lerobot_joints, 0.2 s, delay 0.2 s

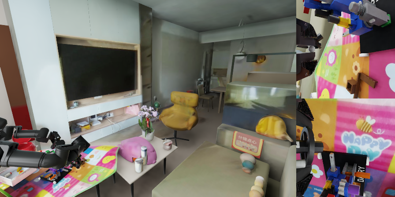R joints -69 -50 78 -80 56 -60 19, 449 -157 122, 5 49 -87, -19 86 47, 72. L joints -67 33 -80 -80 -137 -22 48, 484 -42 171, -8 -78 -62, 100 -3 -9, 13. Camera -243 -1218 1021, 89 39 -24, 41 -91 0
{"right_j1.pos": -68.9, "right_j2.pos": -50.4, "right_j3.pos": 78.1, "right_j4.pos": -80.3, "right_j5.pos": 56.5, "right_j6.pos": -60.4, "right_j7.pos": 18.9, "right_grip.pos": 87, "left_j1.pos": -67.5, "left_j2.pos": 32.7, "left_j3.pos": -80.5, "left_j4.pos": -80.2, "left_j5.pos": -137.1, "left_j6.pos": -22.1, "left_j7.pos": 48.1, "left_grip.pos": 16}

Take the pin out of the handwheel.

{"right_j1.pos": -69.4, "right_j2.pos": -46.9, "right_j3.pos": 82.0, "right_j4.pos": -71.1, "right_j5.pos": 33.5, "right_j6.pos": -59.1, "right_j7.pos": 38.2, "right_grip.pos": 37, "left_j1.pos": -67.5, "left_j2.pos": 32.7, "left_j3.pos": -80.5, "left_j4.pos": -80.2, "left_j5.pos": -137.1, "left_j6.pos": -22.1, "left_j7.pos": 48.1, "left_grip.pos": 0}
